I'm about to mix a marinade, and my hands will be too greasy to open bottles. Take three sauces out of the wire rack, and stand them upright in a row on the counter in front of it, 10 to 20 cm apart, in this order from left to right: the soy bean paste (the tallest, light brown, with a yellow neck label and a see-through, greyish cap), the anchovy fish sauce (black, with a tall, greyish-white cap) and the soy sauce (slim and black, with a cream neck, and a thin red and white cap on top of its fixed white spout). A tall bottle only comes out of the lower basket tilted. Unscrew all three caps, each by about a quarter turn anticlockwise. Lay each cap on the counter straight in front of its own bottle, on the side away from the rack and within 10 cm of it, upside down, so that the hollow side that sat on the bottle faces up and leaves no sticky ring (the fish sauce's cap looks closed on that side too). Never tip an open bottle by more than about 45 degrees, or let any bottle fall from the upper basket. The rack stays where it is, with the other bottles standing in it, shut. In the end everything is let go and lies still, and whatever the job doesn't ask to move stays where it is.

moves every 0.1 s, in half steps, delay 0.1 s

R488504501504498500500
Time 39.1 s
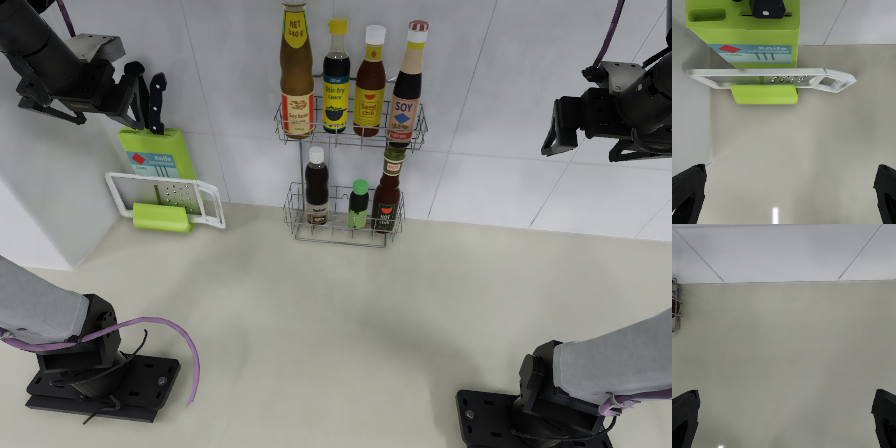C543 R592561354504587549599502489090 L417564372503590544599502489090

R476510504508496499500
R444522506520492501495
R416524508532488500495
R387530514548484501492
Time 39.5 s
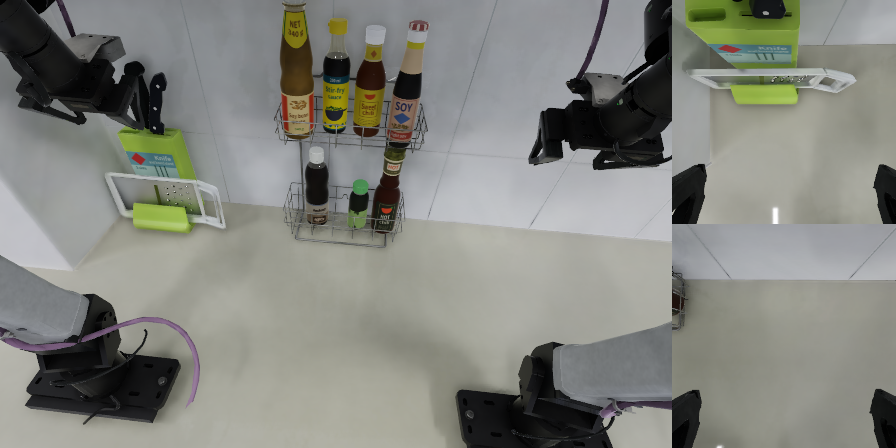C543 R586566353501586551600502494087 L417564372503590544599502489090

R375528526558484500495
R370530539564486502493
R373524549569492505495
R375520556567500508494
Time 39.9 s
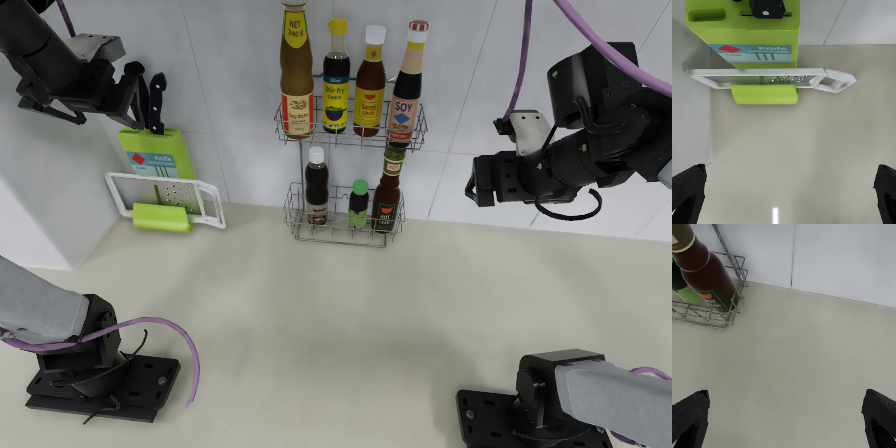C543 R563579352491575566599501513078 L417564372503590544599502489090

R378512562565508510500
R378508568559520510500
R378508570553528512500
R380512570547534515500
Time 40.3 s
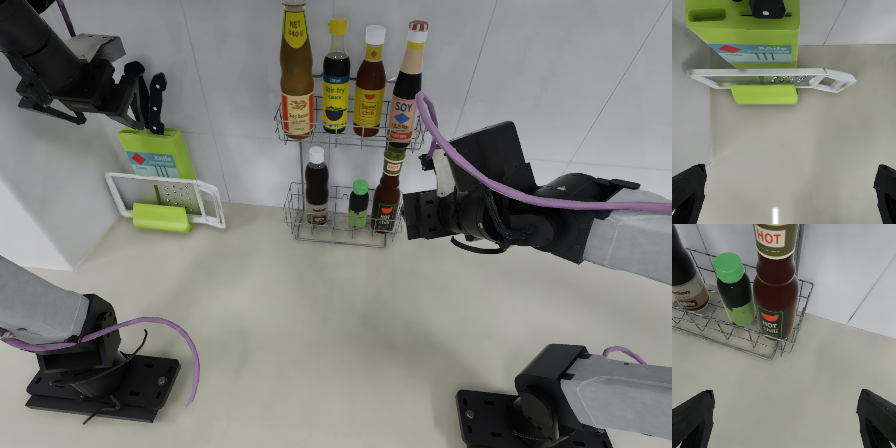C543 R542589355485561578597496522074 L417564372503590544599502489090

R384518568541538517500
R384512564541540519500
R378508564540538521500
R378496562540536523500
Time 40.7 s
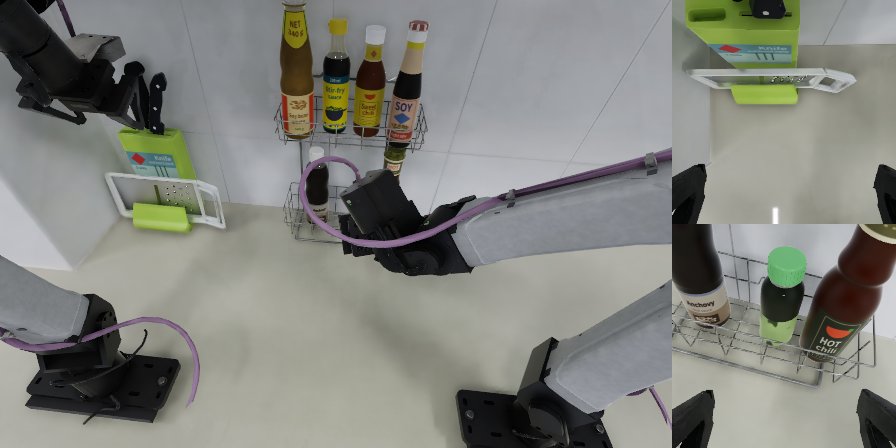C543 R519605363496552586599489512074 L417564372503590544599502489090

R389496555536534524500
R413496544529530520500
R432498533525526516500
R457494523519520511500
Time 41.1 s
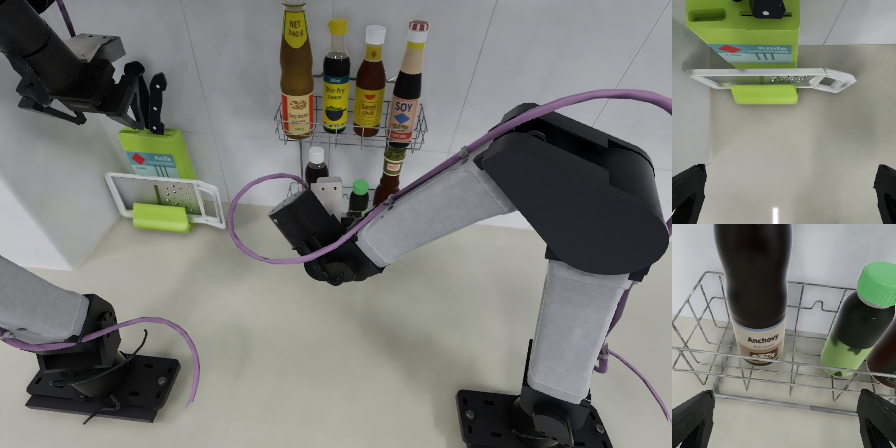C543 R500610370503541591600494500074 L417564372503590544599502489090

R473492518515516507500
R489488511510512505500
R495488508508510503500
R498488504508508501500
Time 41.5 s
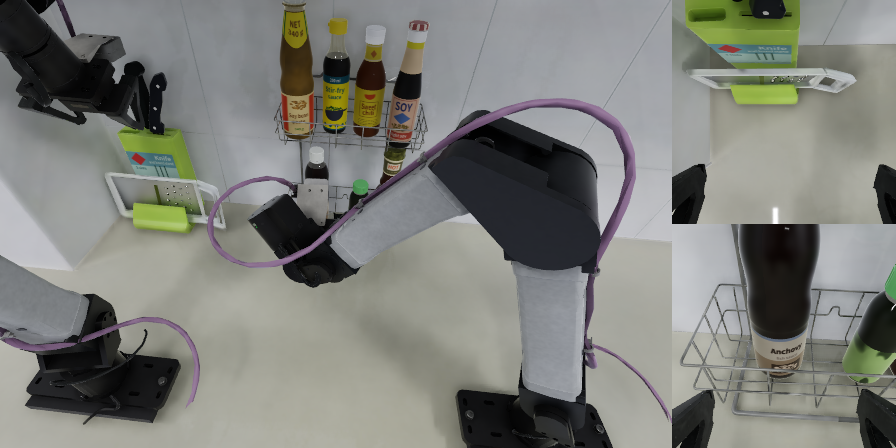C543 R495611372506537593600497495074 L417564372503590544599502489090

R498490504506506502500
R498492504506506502500
R496492502506506502500
R496492502504504502500
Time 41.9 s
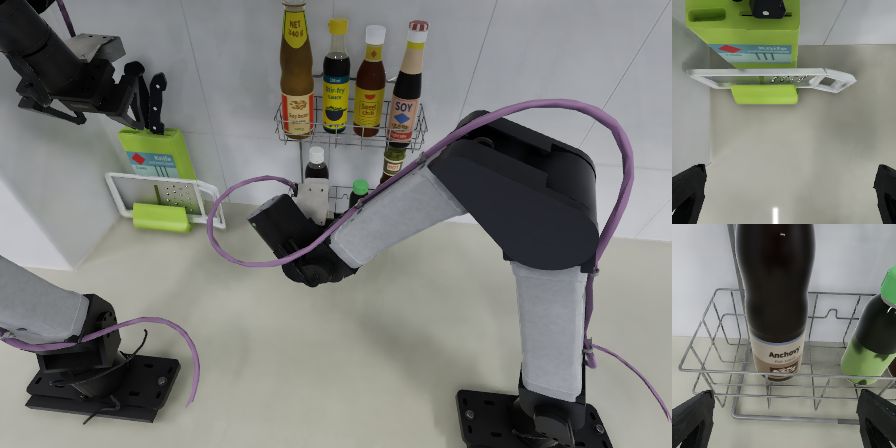C543 R495611373507535593600498493074 L417564372503590544599502489090

R498494502
hold
hold
hold
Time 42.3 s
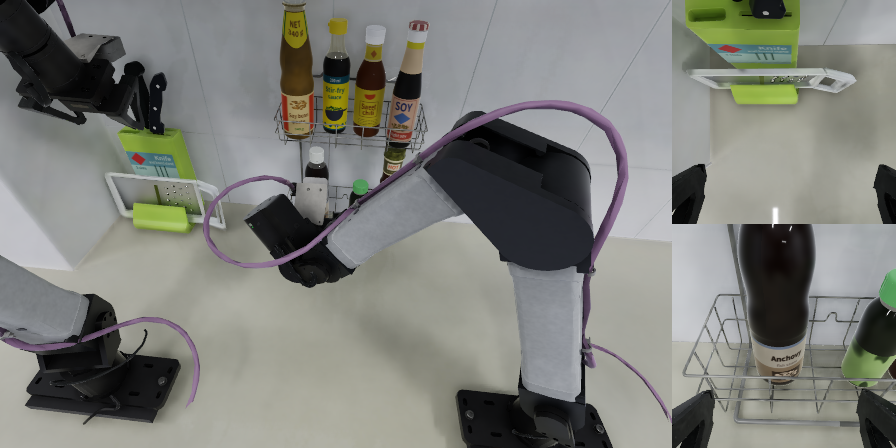C543 R495610373508534594600498492074 L417564372503590544599502489090

hold
R499500514
R496502526
R493502549
R495508569
R497508574
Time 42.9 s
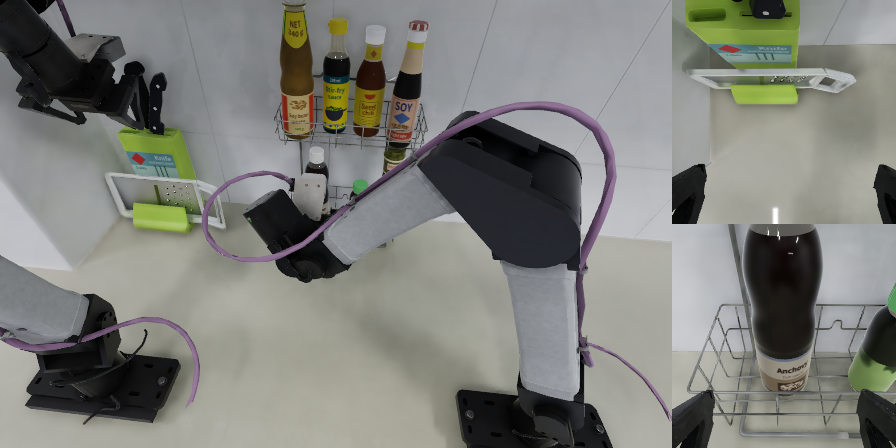C543 R494609377509533594600500490074 L417564372503590544599502489090

R495508569496494496500
R494506561496492496500
R492506559496490498500
R493508549496490498500
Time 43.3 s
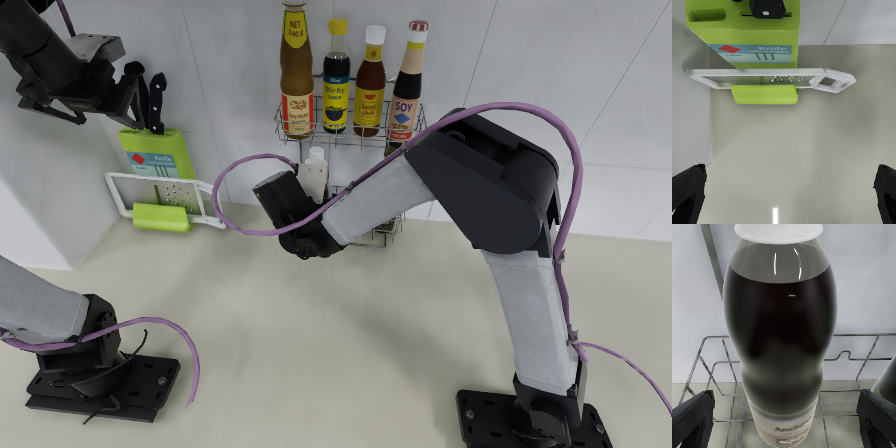C543 R495609387512532594599499488074 L417564372503590544599502489090

R495510538496490498500
R491510521496490496500
R489508509496490498500
R488506505498492498500
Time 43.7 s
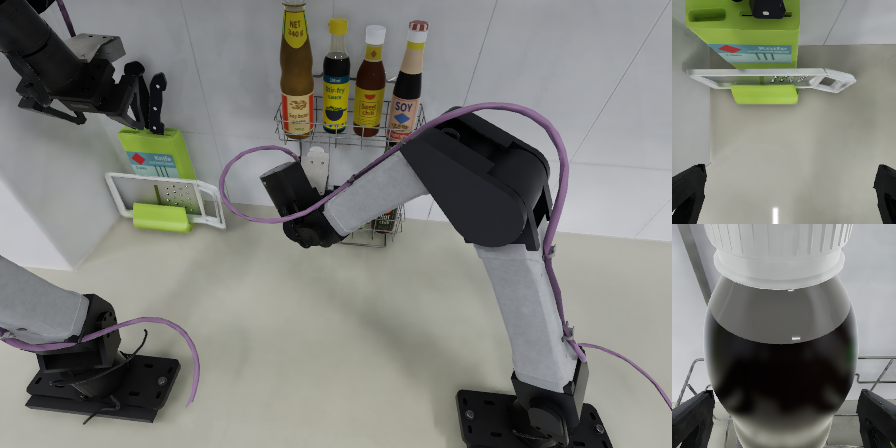C543 R495610394511533594599499489074 L417564372503590544599502489090

R490506503498492498500
R492506503498494498500
R492508503498494500500
R494508502498494500500
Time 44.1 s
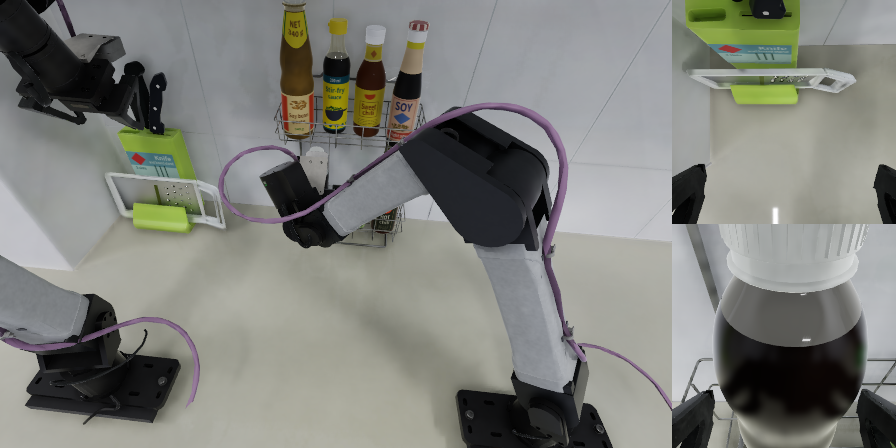C543 R495610394510533594600499490074 L417564372503590544599502489090

R496506502
hold
hold
R504502500
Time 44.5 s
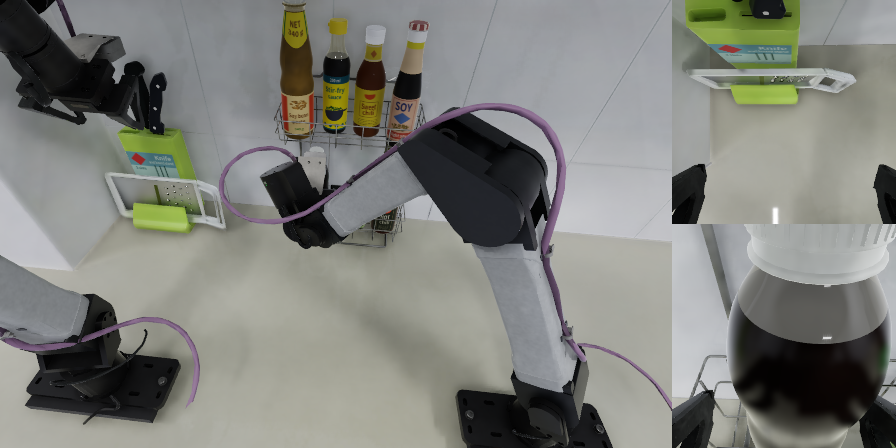C543 R494610394507533594600499493074 L417564372503590544599502489090

R504504498
R504504498
R502504498
R502504498
R504504498
R504504498
R502504498
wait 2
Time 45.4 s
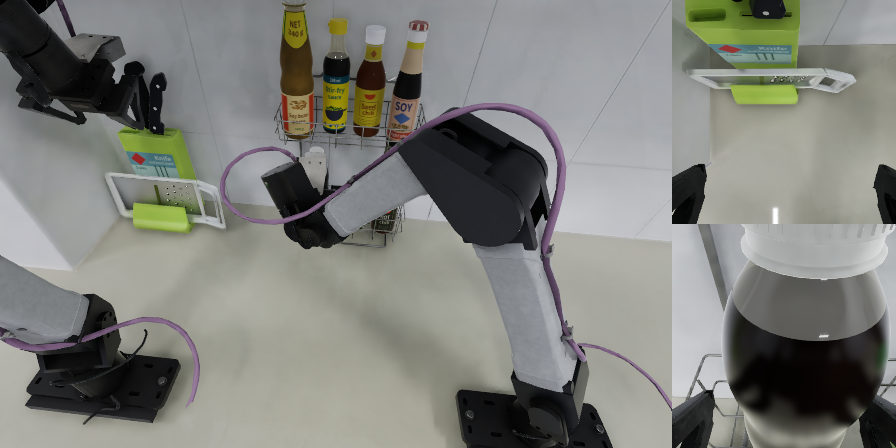C543 R494611394507534594600499493074 L417564372503590544599502489090

hold
R502500500498502498460
R502500500500502498460
R500500500498500500476
R496500500498498500484
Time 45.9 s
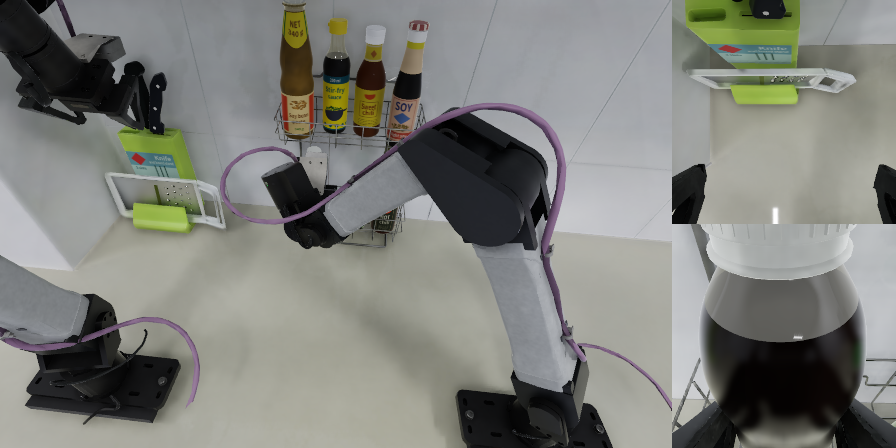C543 R495611394508533594600498492049 L417564372503590544599502489090

R496500498498498500484
R496500500498498500484
R496492494506498498490
R495482490516498497490
R497478480528500498490
R500472476538502497490
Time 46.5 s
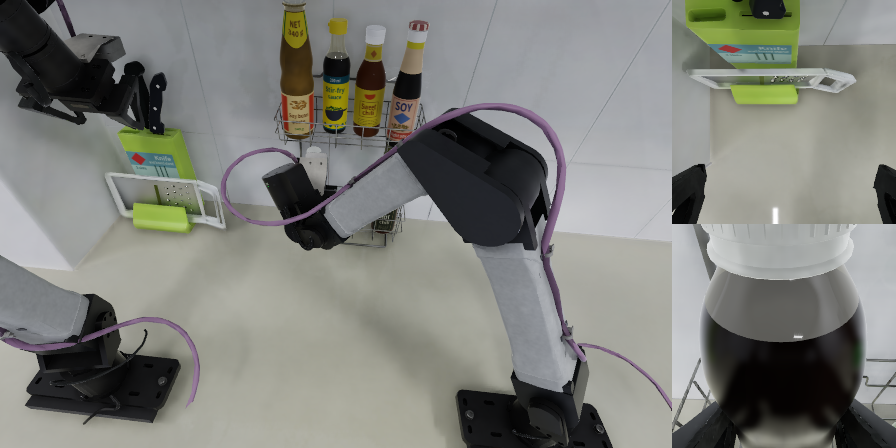C543 R494610394507532595600498493048 L417564372503590544599502489090

R500470470546504497490
R500470468550504497490
R502470472544504499490
R505470478538504503490
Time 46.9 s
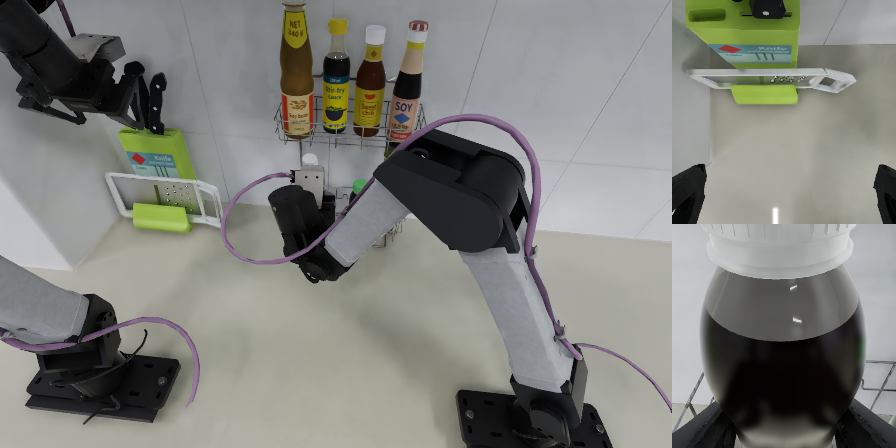C543 R493610390507514599600496494048 L417564372503590544599502489090

R507472487526504504490
R507472491518504507490
R508474495513504507490
R508474495511504507490
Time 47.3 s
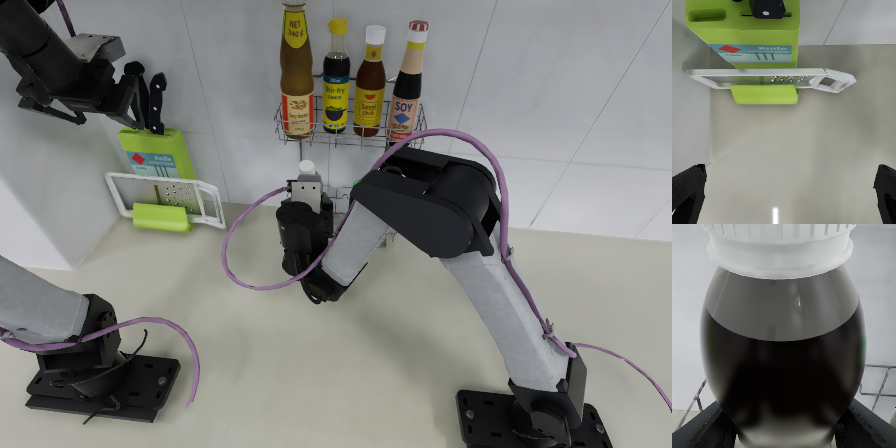C543 R493610388507504600600494494048 L417564372503590544599502489090

R508474495511504509490
R508474495509504509490
R508474497509504509490
R506474500509504511490
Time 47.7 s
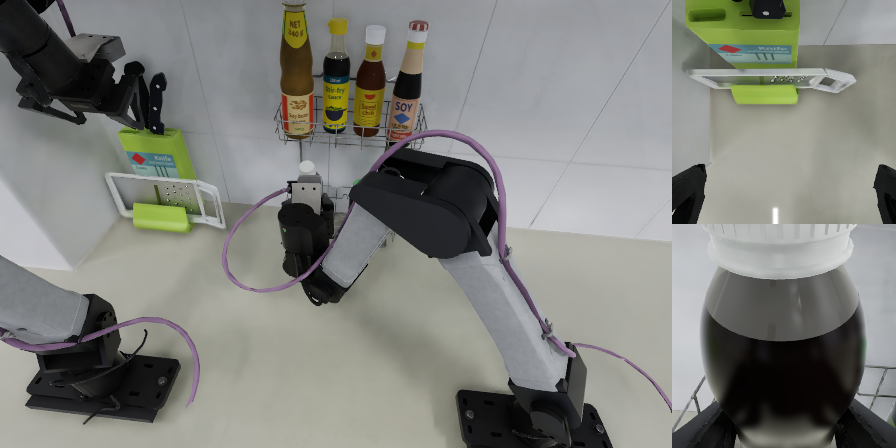C543 R494610388507503600600493493048 L417564372503590544599502489090

R502474500507502512490
R500476500507500512490
R498480500507498510490
R496482500505498508490
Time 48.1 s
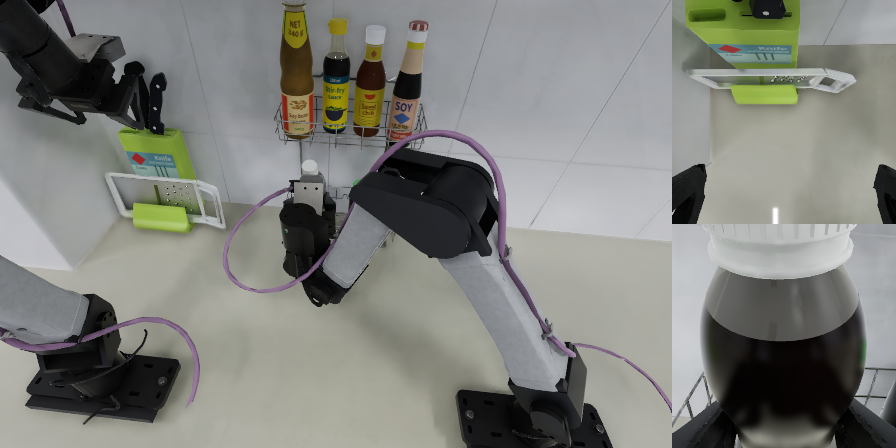C543 R495609388509501600599494491048 L417564372503590544599502489090

R496486500502498506490
R496490500
R496492500
R496492502
R496492500
R496492500
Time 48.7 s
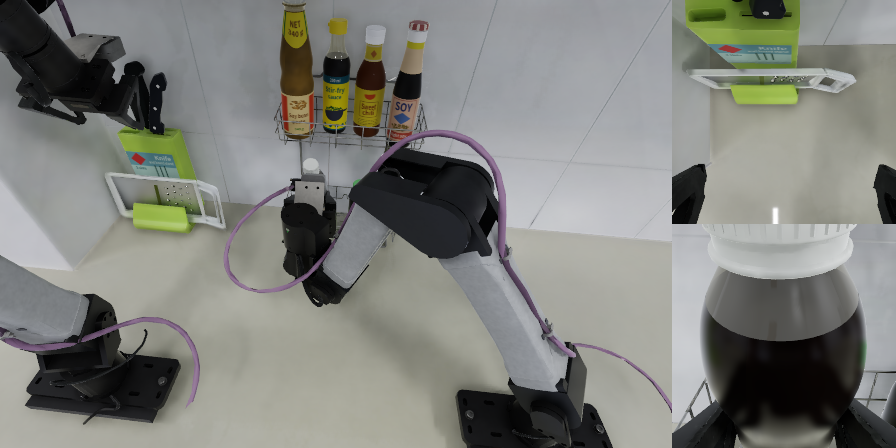C543 R495608388509500600600497491048 L417564372503590544599502489090

R496492500
R496492500
R498492500
R498492500
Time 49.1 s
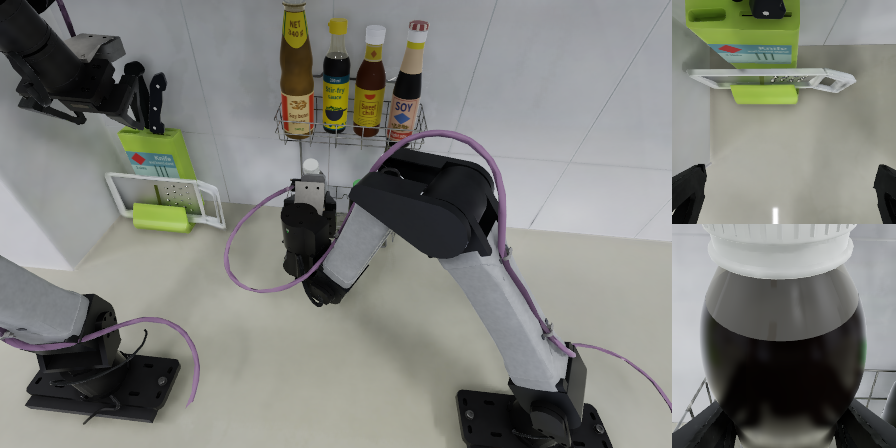C543 R495608388509500600600497491048 L417564372503590544599502489090

R498490500
R498492500
R498496500
hold
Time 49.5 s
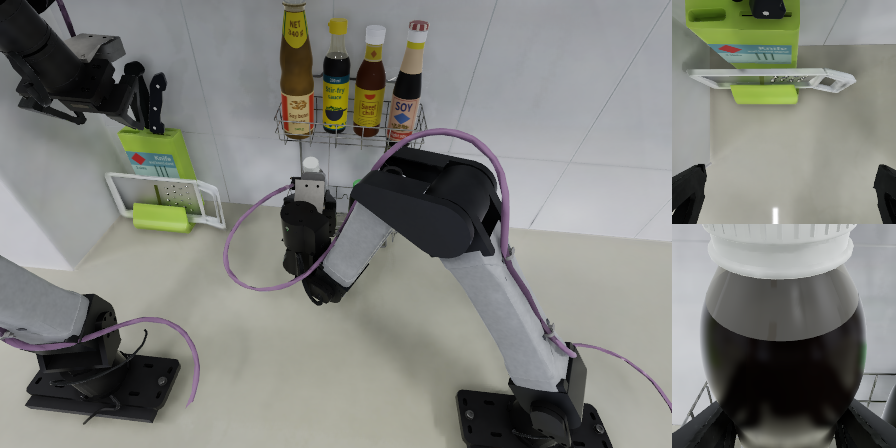C543 R495607388509500600600498491048 L417564372503590544599502489090

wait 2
R498492494508500497490
R497484486514500497490
R496466476516500499490 L510502497502510504500
R498460470516500499490 L522504495502520506500
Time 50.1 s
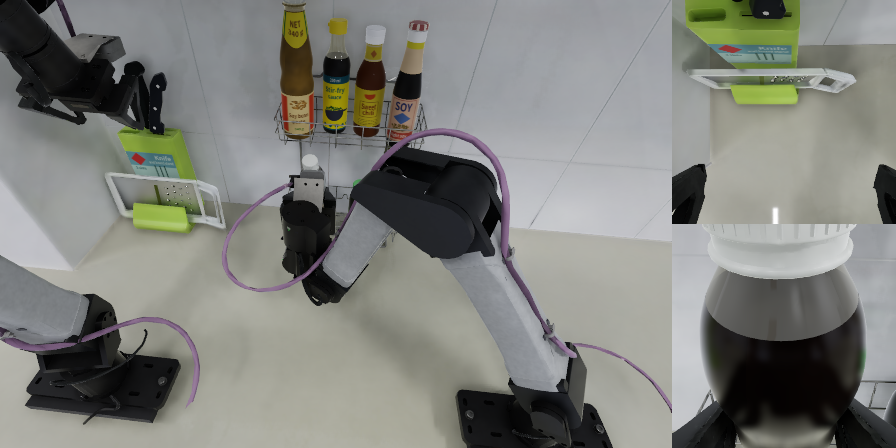C543 R494605387509498600600498491048 L417564372503590544599502489090

R502458468510502497490 L547508487507546514500
R508452469506502496490 L569508481511568521500
R510442469 L587508476516584527492
R508436467 L591508476518592529492
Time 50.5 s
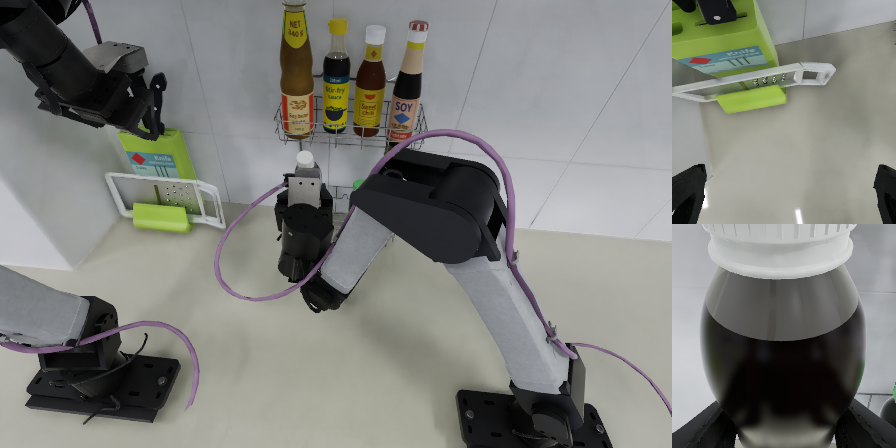C543 R492599383507493599600497493048 L423566370507590544596506472090

R504446464 L591510480518596531492
R501460460496502494490 L589512482518598533500
R501472460491502491490 L589512482520598533494
R501476460487502489490 L589512480520598533500
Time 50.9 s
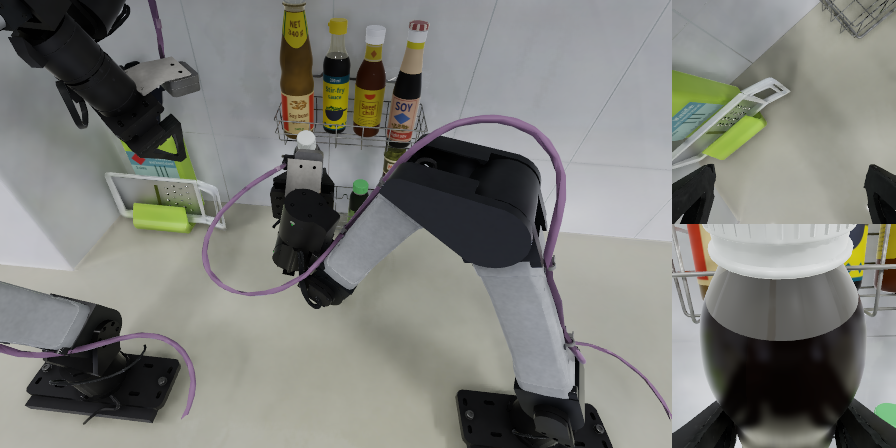C543 R492585377508490599600503492048 L441568365519588544565522427079

R501474450481502489490 L587510480522598531494
R498476438475498490490 L587510480522598531500
R501496426465486488490 L589514482520598533494
R507522417457476487490 L591520482518598533500
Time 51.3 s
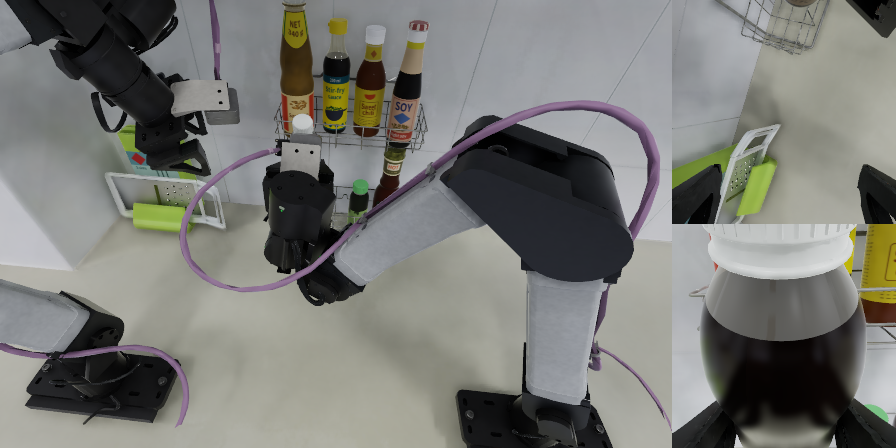C543 R491575368506496600600504494048 L456569360529587540517536408072

R543554421451470481490 L591520482518598533494
R573580427446466476490 L591512484520598531500
R592622434448466471490 L593504484522600529494
R594644438450468471490 L595504484522600529500
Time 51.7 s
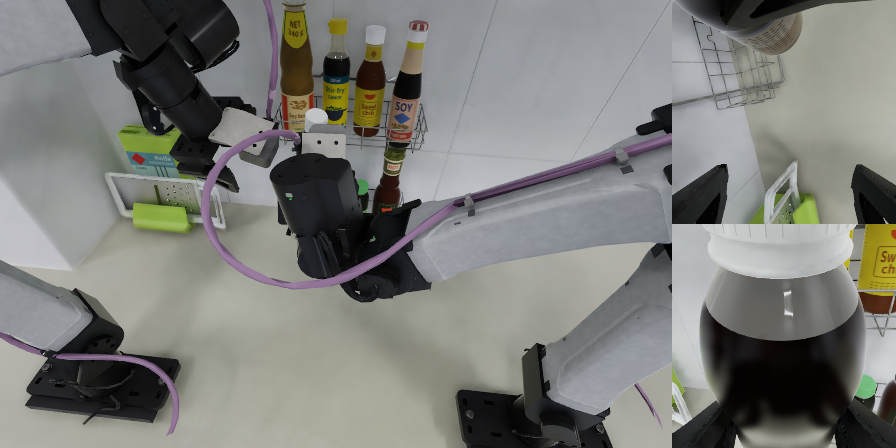C543 R497572354487514598599506513048 L471574356532590529464540415065

R561674460464478476490 L593508480520600529494
R531688480477490480490 L591510478520600529500
R508670497487498487490 L588516474514594531500
R498638506496502496490 L586520470510588535500
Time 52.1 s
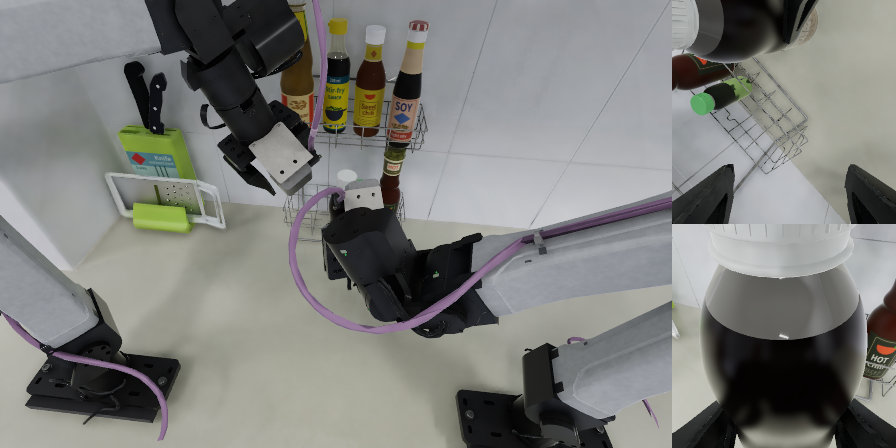C543 R508592347477532592597499524048 L486575354533592522428540443059

R497584510503506508490 L580524471503572538500
R495550514509508513490 L570528469499558538500
R499528514509508511490 L548534473493542539500
R505526514509510507490 L532538472489532541500
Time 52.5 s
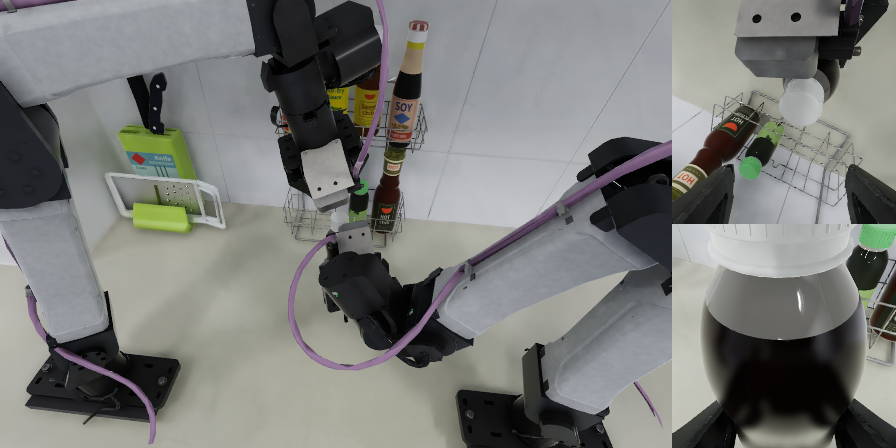C543 R507612346476537590596497528048 L505578351527595513406529481059

R511520511506510502490 L507538478488518537500
R515520509504510498490 L485538481486510533500
R519518509504510496521 L469526484490506525500
R521518509504510496521 L473514488491504519500
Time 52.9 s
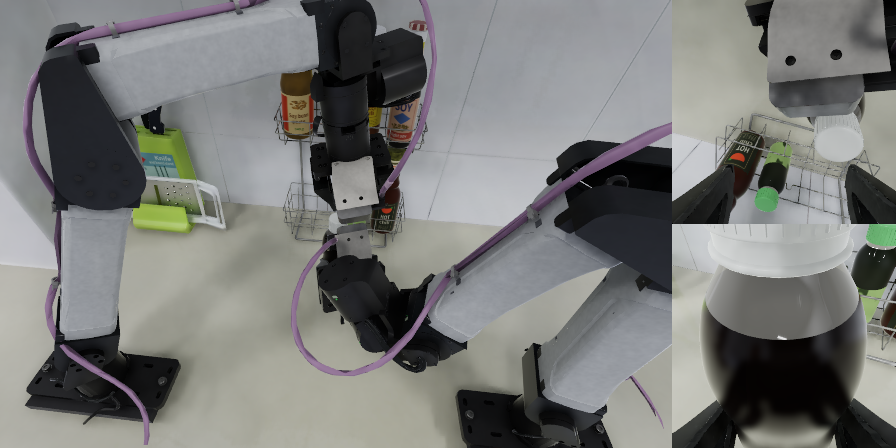C543 R505612346474535590596501528050 L511583349516598508402516490059

R522520507504510494516 L479506489495502512500
R528534504499508484500 L483506491495502510500
R528544502497506480500 L485510491495502510500
R526542500495504480500 L485510493495502510500
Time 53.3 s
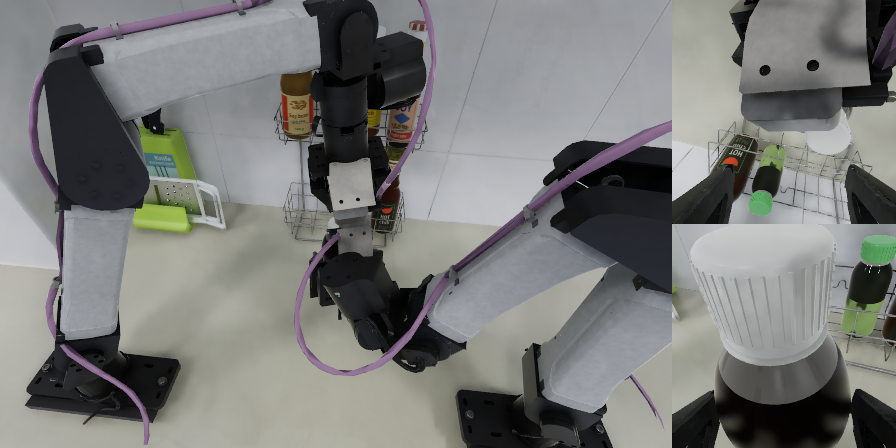C543 R505610347474530592597505525068 L509583348513599507401514490059

R518530497495502484500 L487508493497502510500
R510514497497500490500 L492506495496502506500
R506506500504500496500 L494502496
R504502500512500497500 L498500500
